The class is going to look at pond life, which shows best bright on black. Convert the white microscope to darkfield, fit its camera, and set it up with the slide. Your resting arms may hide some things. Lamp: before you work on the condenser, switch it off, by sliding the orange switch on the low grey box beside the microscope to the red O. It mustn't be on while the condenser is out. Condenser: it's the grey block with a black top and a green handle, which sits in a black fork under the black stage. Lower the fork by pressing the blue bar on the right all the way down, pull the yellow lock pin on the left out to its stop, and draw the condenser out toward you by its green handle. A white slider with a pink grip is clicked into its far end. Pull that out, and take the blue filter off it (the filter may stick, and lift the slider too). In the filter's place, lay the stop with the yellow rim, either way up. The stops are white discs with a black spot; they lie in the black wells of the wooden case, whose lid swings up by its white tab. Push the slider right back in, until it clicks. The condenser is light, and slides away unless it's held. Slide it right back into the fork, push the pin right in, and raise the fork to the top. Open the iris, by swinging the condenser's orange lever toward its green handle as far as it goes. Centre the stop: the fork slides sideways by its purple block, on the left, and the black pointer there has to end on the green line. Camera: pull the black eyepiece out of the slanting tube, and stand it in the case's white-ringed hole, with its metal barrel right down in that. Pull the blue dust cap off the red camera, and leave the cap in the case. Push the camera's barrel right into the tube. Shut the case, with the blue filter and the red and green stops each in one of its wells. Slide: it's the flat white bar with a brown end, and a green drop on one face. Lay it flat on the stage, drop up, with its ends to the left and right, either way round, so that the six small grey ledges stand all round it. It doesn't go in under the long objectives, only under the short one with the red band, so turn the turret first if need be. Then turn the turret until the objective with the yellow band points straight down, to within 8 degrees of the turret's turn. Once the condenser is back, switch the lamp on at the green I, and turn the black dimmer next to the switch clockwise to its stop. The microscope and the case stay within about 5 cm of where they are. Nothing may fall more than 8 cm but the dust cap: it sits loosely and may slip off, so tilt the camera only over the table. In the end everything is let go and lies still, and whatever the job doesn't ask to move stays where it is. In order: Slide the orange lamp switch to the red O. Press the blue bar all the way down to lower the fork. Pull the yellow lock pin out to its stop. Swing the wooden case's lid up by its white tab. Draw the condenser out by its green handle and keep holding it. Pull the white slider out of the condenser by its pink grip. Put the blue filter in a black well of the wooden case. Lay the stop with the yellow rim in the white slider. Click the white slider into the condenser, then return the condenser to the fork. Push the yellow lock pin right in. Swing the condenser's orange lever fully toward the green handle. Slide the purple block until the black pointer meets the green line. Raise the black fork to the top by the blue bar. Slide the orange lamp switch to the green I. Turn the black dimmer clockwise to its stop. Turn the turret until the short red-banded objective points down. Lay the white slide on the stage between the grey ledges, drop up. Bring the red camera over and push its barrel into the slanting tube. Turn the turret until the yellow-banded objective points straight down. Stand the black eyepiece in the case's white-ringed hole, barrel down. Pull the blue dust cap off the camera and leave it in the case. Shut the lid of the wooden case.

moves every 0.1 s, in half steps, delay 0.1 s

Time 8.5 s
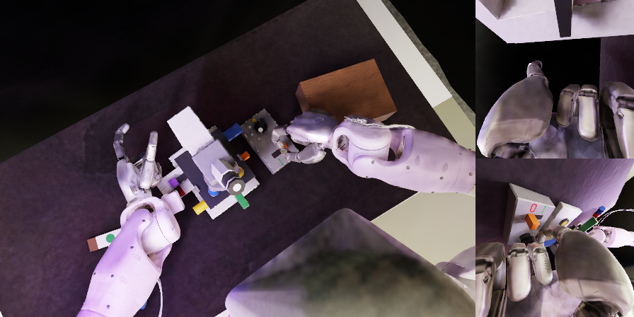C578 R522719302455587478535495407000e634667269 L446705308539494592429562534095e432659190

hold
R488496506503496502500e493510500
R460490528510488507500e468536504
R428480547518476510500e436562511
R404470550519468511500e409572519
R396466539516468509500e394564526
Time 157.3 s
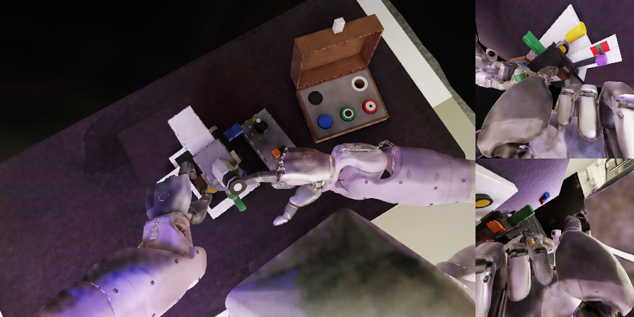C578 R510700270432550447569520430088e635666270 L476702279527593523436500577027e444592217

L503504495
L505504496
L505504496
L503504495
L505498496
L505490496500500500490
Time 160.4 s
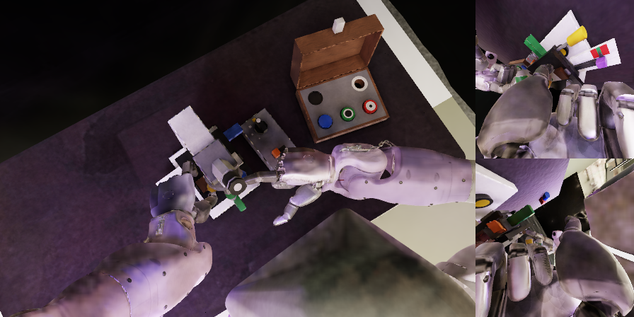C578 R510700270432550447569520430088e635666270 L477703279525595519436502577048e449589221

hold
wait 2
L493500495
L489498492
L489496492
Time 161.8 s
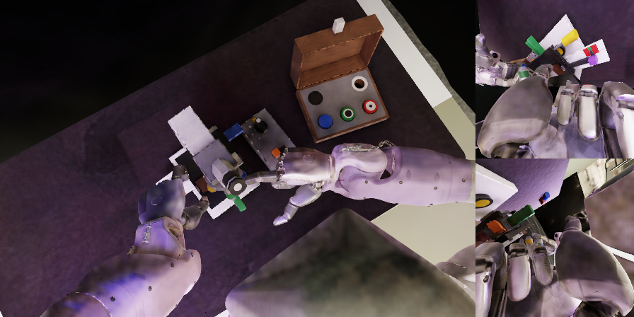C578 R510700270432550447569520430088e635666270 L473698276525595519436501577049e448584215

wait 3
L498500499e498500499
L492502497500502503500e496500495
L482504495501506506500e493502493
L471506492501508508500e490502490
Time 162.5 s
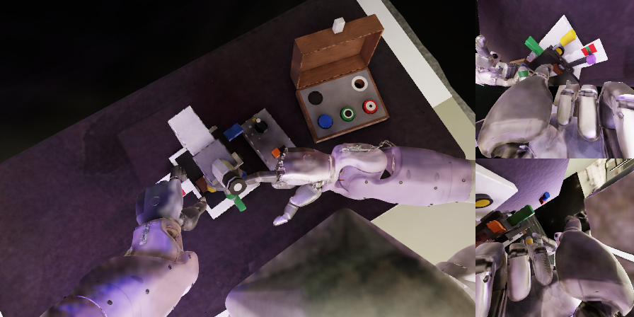C578 R510700270432550447569520430088e635666270 L471698275523596519437500578049e447584213

L465508490500508510500e488504489
L459510486501510513500e486504485
L451512480501512516500e483506483
L447516475500514517500e482506480
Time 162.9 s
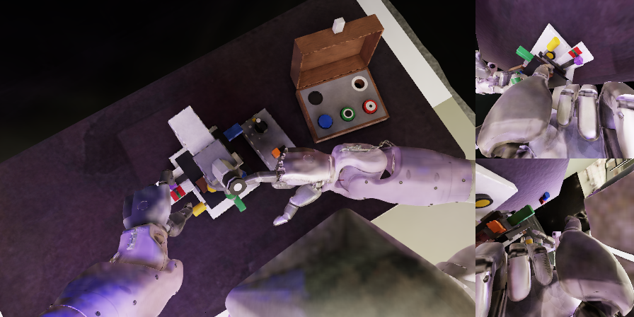C578 R510700270432550447569520430088e635666270 L463700272517597518444494582049e444585211

L446518469499516519500e481508479
L443520462499518519500e480508476
L442522457498518520500e480508476
L443524452496520519500e480510476
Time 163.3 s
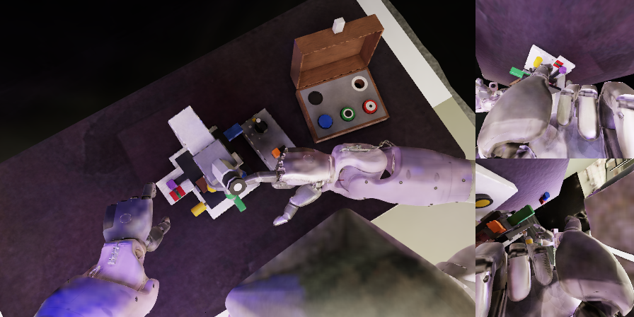C578 R510700270432550447569520430088e635666270 L452703265505599516456487589049e440586206

L443526445496520519500e480510473
L447528440493520520500e481510472
L450528435492522519500e481510472
L455528432492522519500e482510470
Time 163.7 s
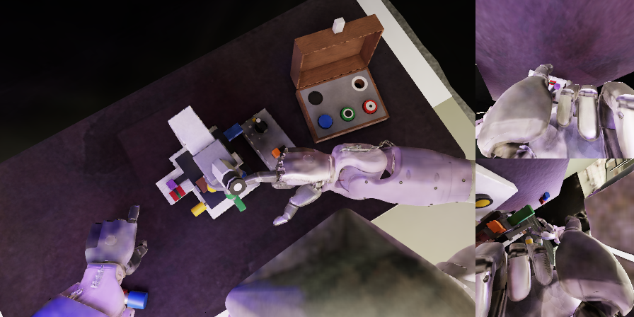C578 R510700270432550447569520430088e635666270 L439710252491599512476486596049e436589200

L459528430493522517500e484512471
L465528429492522514500e485512472
L470526428491522513500e487510474
L475524428489520512500e488510475
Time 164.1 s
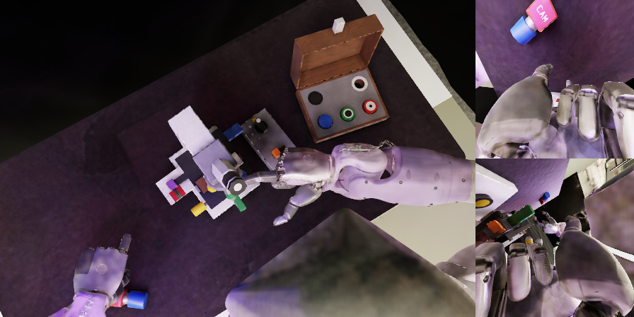C578 R510700270432550447569520430088e635666270 L432715238482598509492490599049e433591195

L480522432490518510500e487510476
L485520438493518507500e491510479
L488518445494516505500e491510481
L492516453494512505500e492508484
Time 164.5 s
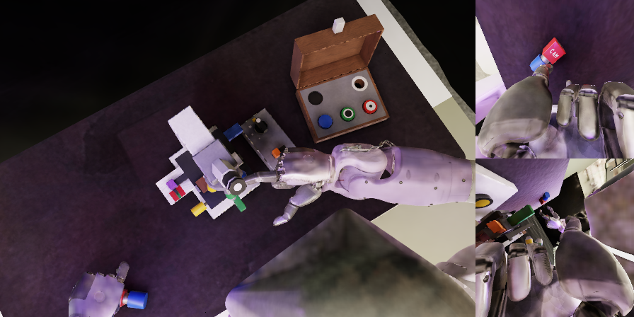C578 R510700270432550447569520430088e635666270 L428720223477597505509497600049e430593190

L495512462495510504500e495506487
L495508472498508503500e497504490
L497504483e498502496
L499502494e498500499
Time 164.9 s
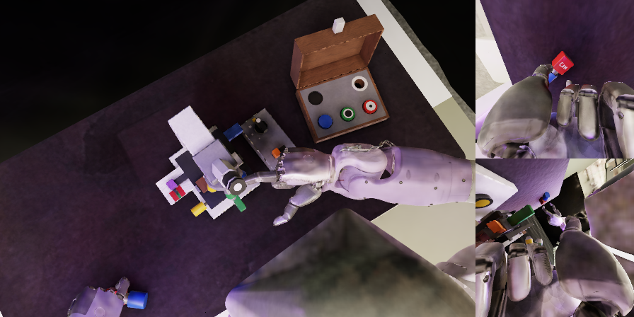C578 R510700270432550447569520430088e635666270 L427722217474597504515499599049e429594188

hold
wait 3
L495520504e493518507
L485558507497498500500e479556509
L484564501e478562504
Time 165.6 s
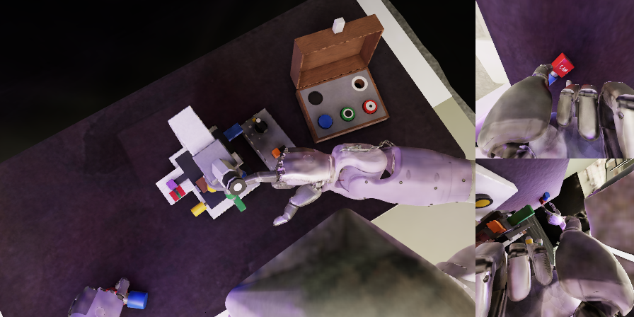C578 R510700270432550447569520430088e635666270 L426725217474597504514499599049e428597188

L494532498e488532499
L500508500
hold
hold
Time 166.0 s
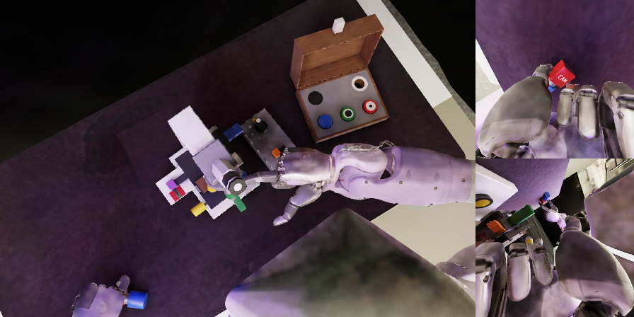C578 R510700270432550447569520430088e635666270 L425732218474597503514500599049e426603188

hold
L498500499500500500469
L498500499500500500469
L501500498500500500487
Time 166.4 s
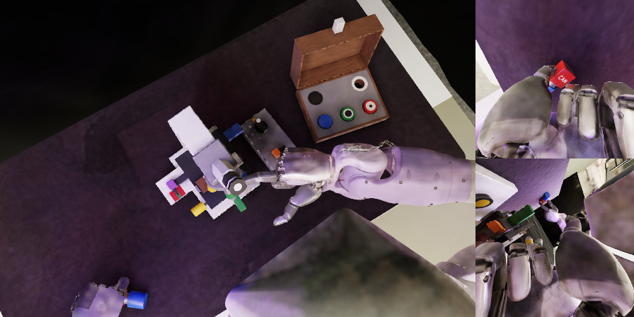C578 R510700270432550447569520430088e635665271 L425732218474597503514500599034e426603188

L501500498500500500488
L500500500500500500488
R508496506 L500496500
R514492512 L500492500
R515492513 L500490500e497494466
R515492510 L500492500e496496458
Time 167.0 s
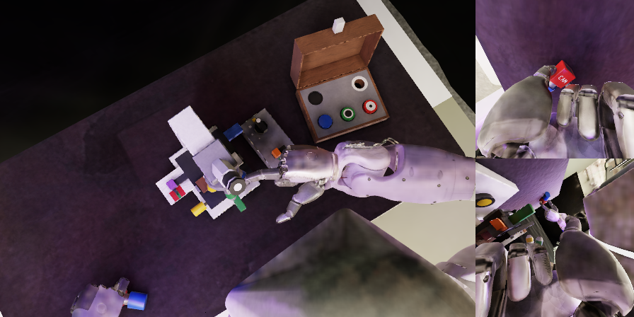C578 R512699271432550447569519430088e636664271 L425731217474597503514501599034e426603187

R513494509 L500494503
R511494508 L500494503
R509494509 L500494500
R507496507 L500494500e498498474
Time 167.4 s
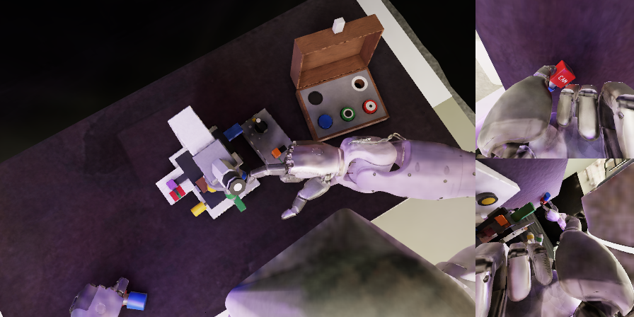C578 R515697273432550447569519430088e637660272 L425729217474597503513500599034e425602182

R508496506 L502494501e498500472
R508486506 L500488503
R508478506 L499482502
R510474507 L500480500
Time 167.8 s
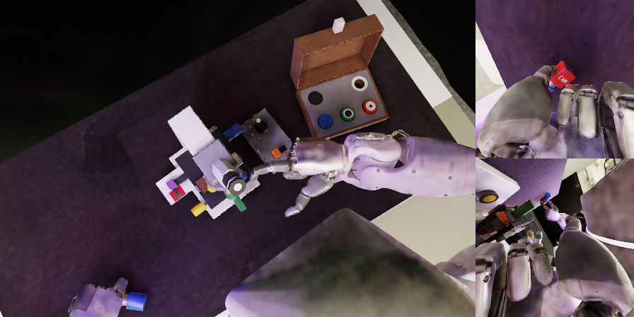C578 R516695274432550447569519430088e638657272 L425728217474597503513501599034e426601179

R507482505 L500486500
R502494501 L499496502
L502500501e500502490
Le500502490
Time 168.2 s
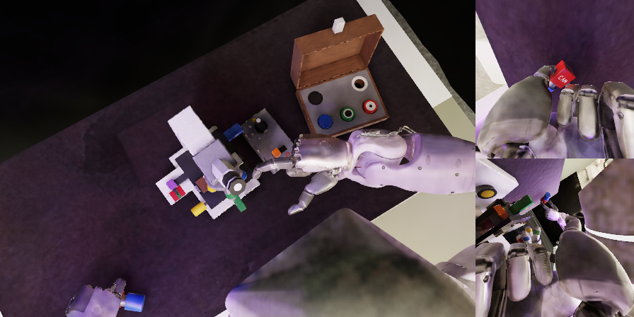C578 R517692275432550447569519430088e639654273 L425726217474597503513501599034e426599179

hold
hold
hold
R493504517496504502500e496512499
R473516559485516504500e478542499
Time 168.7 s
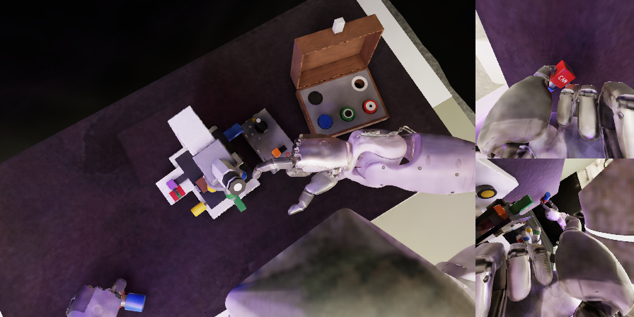C578 R517693276431550447568519430088e638656273 L425726217474597503513501599034e426599178

R448526598470530504500e457572502
R429532611461534507500e435586506
R419530602459528510500e421584511
R424522576463518508500e422566514
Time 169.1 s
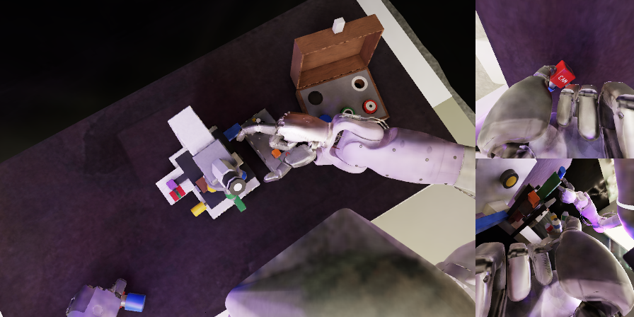C578 R505698296419535453552503414088e629669274 L425726217474597503513501599034e426599178

R447512544477510505500e447538509
R477504515492504501500e478514504
R496500502
hold
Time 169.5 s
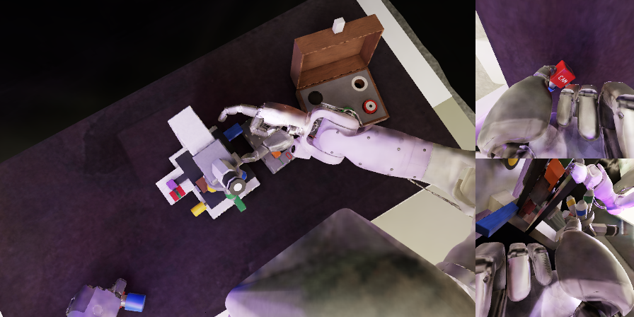C578 R496701304415526454546492411088e619677275 L425726217474597503513501599034e426599178

hold
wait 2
R495502494
R488502486
R484502484
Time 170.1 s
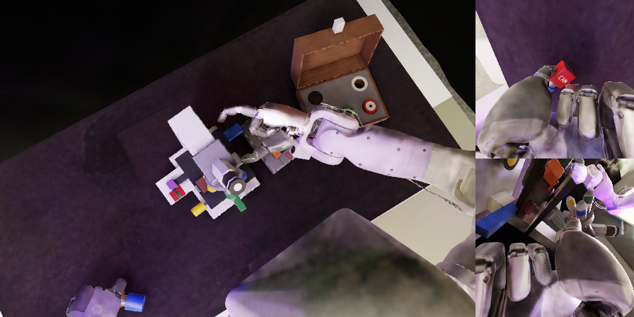C578 R496701303415526454546492411088e619677275 L425726217474597503513501599034e426599178

R486502485
R497498483
R507492483
R512494486
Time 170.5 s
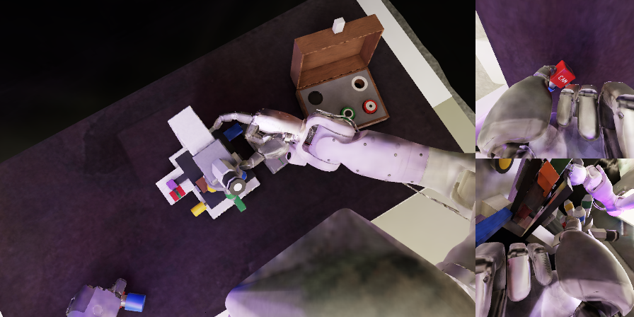C578 R494701299415526454546492412088e619678275 L425726217474597503513501599034e426599178

R509494487
R506494487
R506494487
R507494490
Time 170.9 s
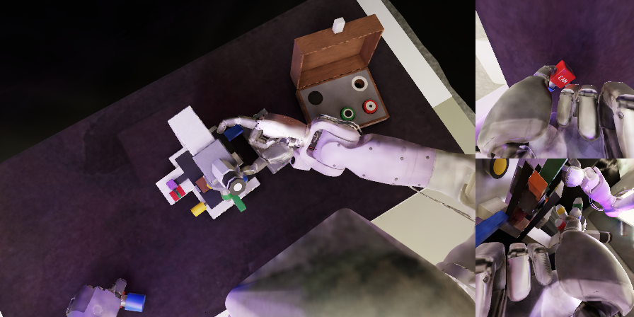C578 R496699296415526454546492412088e622676274 L425726217474597503513501599034e426599178

R505496489
R502496490
R501496491
R501496491
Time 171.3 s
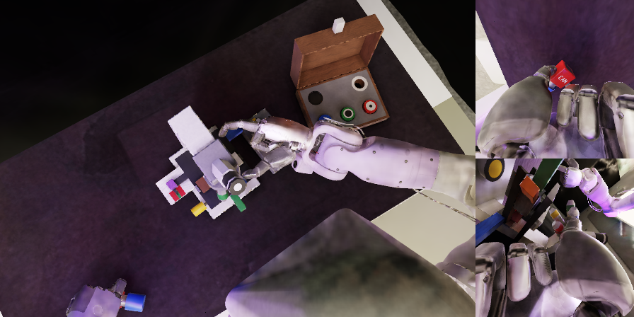C578 R497698294415526454546492411088e623675274 L425726217474597503513501599034e426599178

R501498491
R501498491
R502498494
R499498494
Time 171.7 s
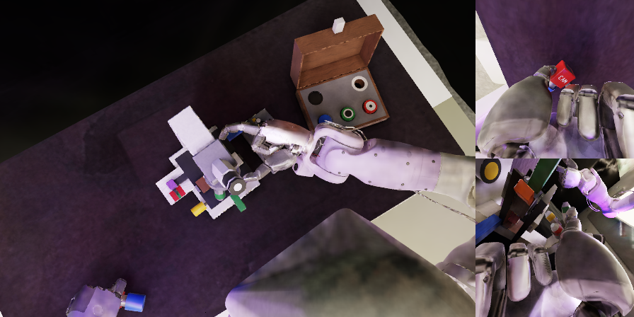C578 R497698293415526454546492411088e624675273 L425726217474597503513501599034e426599178

R499498494
R499498492
R499498492
R499498492
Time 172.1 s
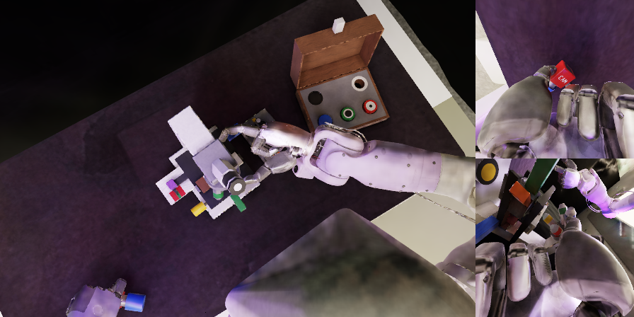C578 R497697291415526454546492411088e624675273 L425726217474597503513501599034e426599178

R499498494
R499500494
R499500494
R499500494
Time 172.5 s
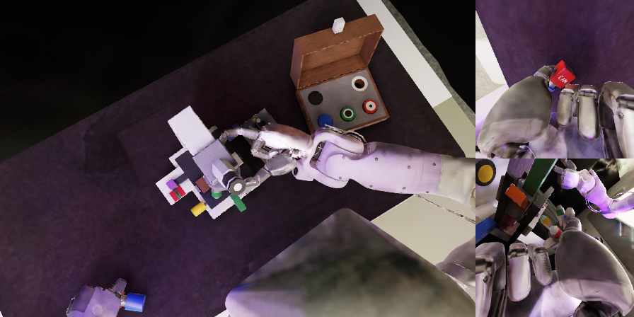C578 R497697290415526454546492411088e624675273 L425726217474597503513501599034e426599178

hold
hold
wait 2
R498498496
R496498495
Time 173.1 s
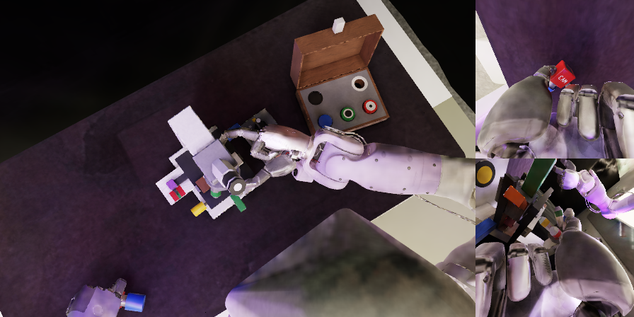C578 R497697290415526454546492411088e624675273 L425726217474597503513501599034e426599178

R497498493
R497498493
R496498495
R498500499
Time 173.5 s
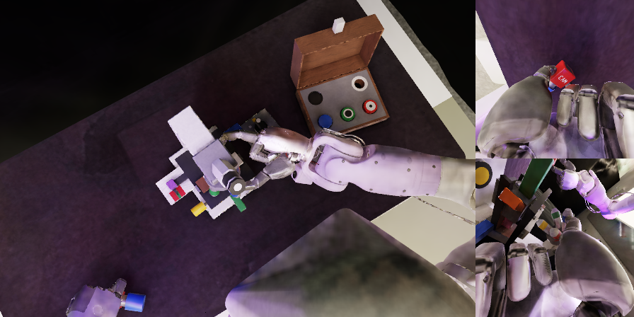C578 R496697288415526454546492411088e624675273 L425726217474597503513501599034e426599178

hold
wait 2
R511498505
R521496512
R524498514
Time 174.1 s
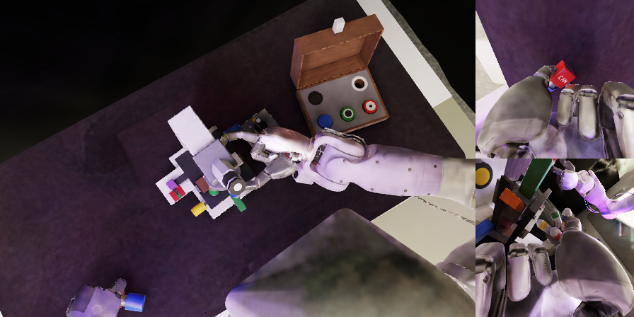C578 R497696289415526454546492411088e625674273 L425726217474597503513501599034e426599178

R522498513
R521498512
R514498508
R509488504
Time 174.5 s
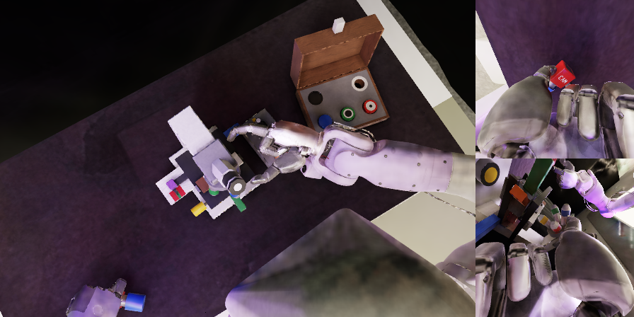C578 R502696292415526454546493411088e628671273 L425726217474597503513501599034e426599178

R505476503
R505472503
R505472503
R505474503
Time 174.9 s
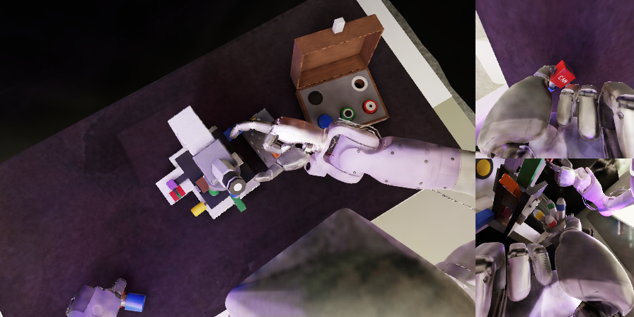C578 R503691292415526454546492411088e630668274 L425726217474597503513501599034e426599178

R505474503
R505474503
R502484501
R500496500
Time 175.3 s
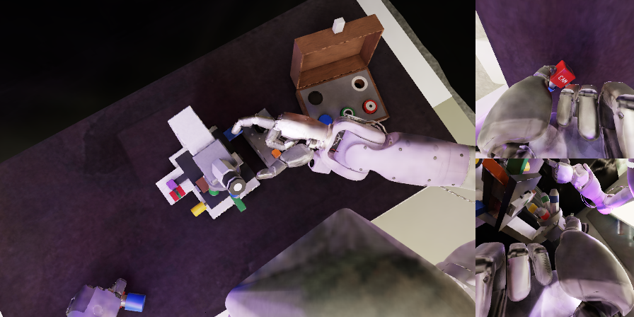C578 R504686293415526454546492411088e632665275 L425726217474597503513501599034e426599178

hold
hold
R497492498504496501500e498498503
R491470491518490505500e494494513
R484444484534480511500e489488522
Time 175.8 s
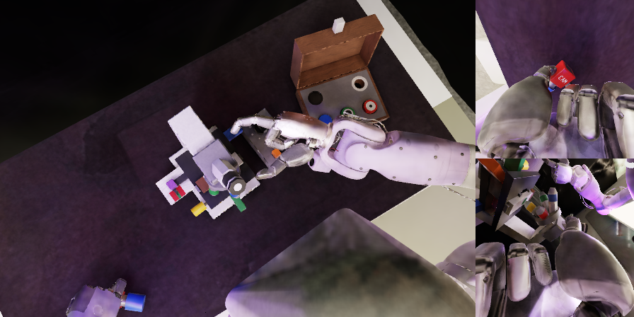C578 R503683292416527453549498413089e631664277 L425726217474597503513501599034e426599178

R483426476547472513500e485480531
R486420468557468513500e484472537
R490424461564464511500e484468537
R497434463566464507500e485464536
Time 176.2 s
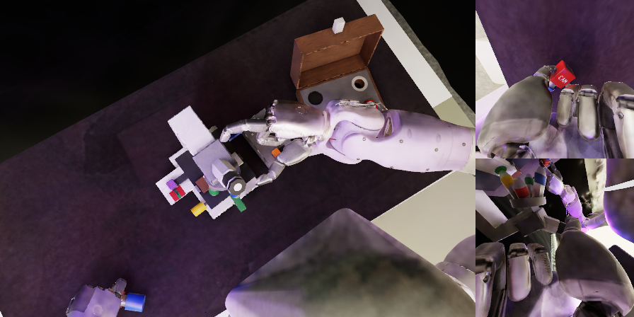C578 R500669286424538447564531430089e628660282 L425726217474597503513501599034e426599178

R505446469564466506500e487460532
R510460475559470503500e490460527
R512472484552476500500e493466520
R510482490540484499500e495474514
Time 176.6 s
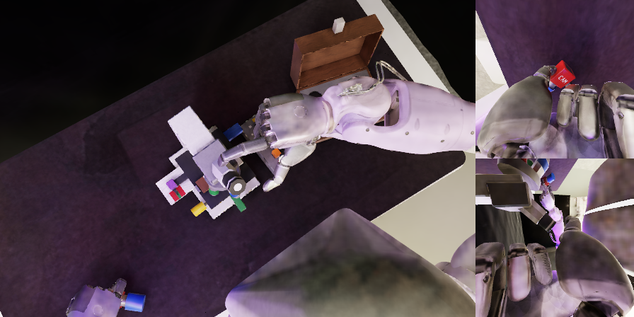C578 R502659280436561454576559472089e625652288 L425726217474597503513501599034e426599178

R506490495523490499500e498484506
R504496498507496500500e500494503
hold
hold
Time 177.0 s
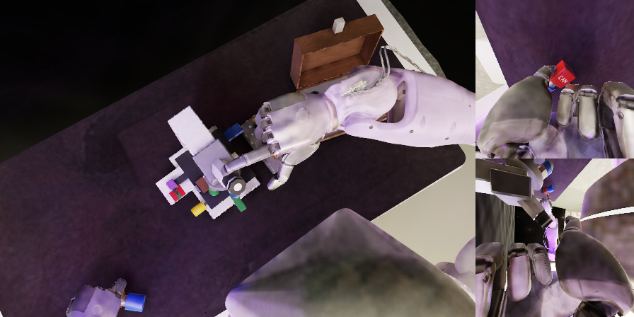C578 R503657279438566458577561481089e625649290 L425726217474597503513501599034e426599178

hold
hold
R495504497500500500460
R489510495500500500460
R489510495500500500483
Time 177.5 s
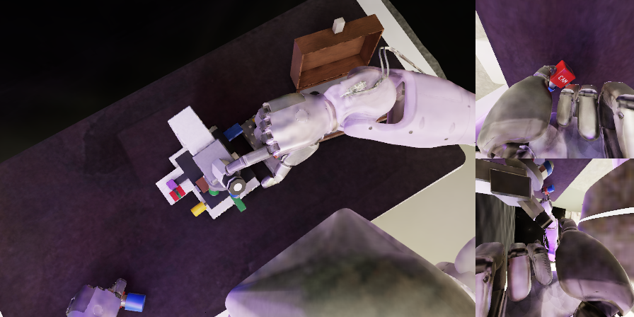C578 R502658279438566458577561481056e625650290 L425726217474597503513501599034e426599178

R492510494
R493508495
R493506495
R492506497
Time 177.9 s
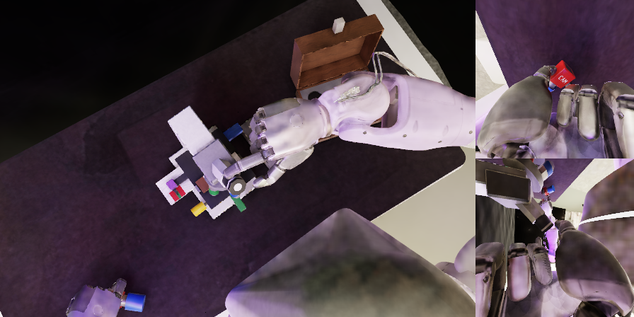C578 R500660277438566458577561481047e623651291 L425726217474597503513501599034e426599178

R492506497
R493506495
R495506497
R494506498
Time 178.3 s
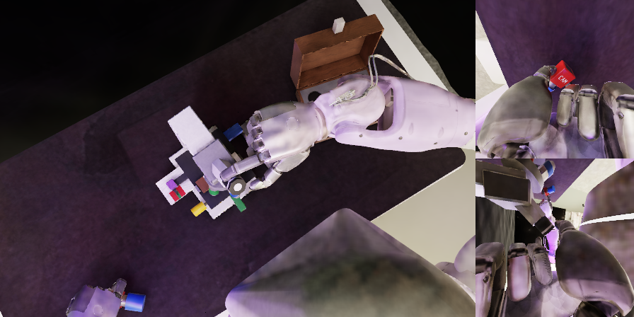C578 R499661277438566458577561481047e622652291 L425726217474597503513501599034e426599178

R494506498
R495504497
R497502498
R497504498e497492505
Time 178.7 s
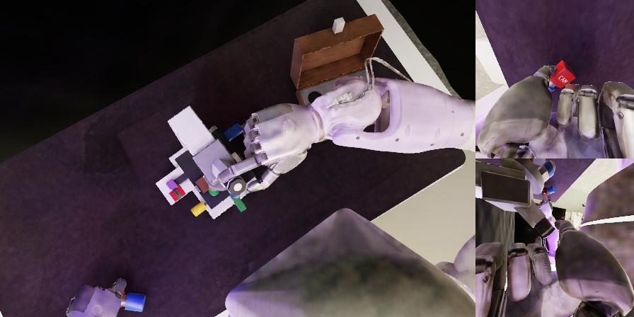C578 R498662276438566458577561481047e621652291 L425726217474597503513501599034e426599178

R495506497e497492505
R494504498
R494504498
R494504498
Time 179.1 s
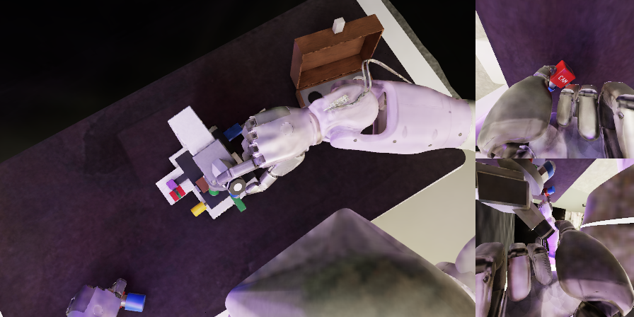C578 R497663275438566458577561481047e621652292 L425726217474597503513501599034e426599178

R496504499
hold
hold
hold
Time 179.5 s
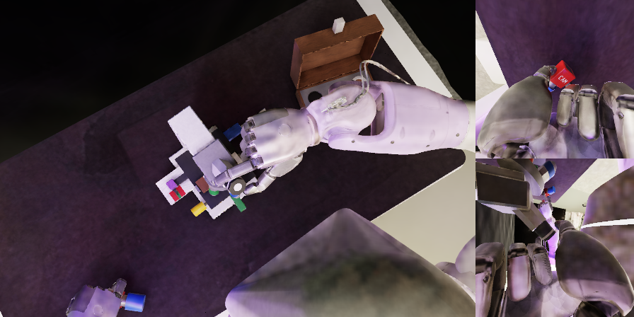C578 R497664275438566458577561481047e620652292 L425726217474597503513501599034e426599178

hold
R500500500500500500468
R500500500500500500468
R500500500500500500488
R500500500500500500489
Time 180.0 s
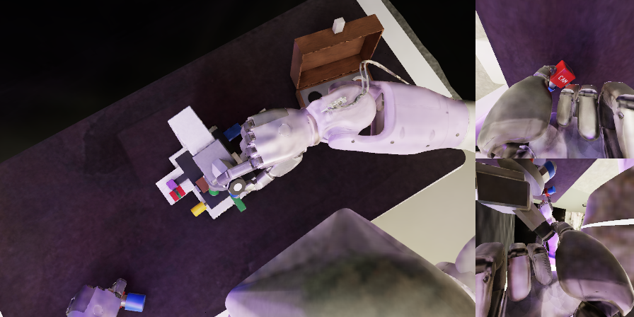C578 R497664275438566458577561481030e620652292 L425726217474597503513501599034e426599178

R500500500500500500489
R503494495
R506490492
R509484487
R512480484
R513480485
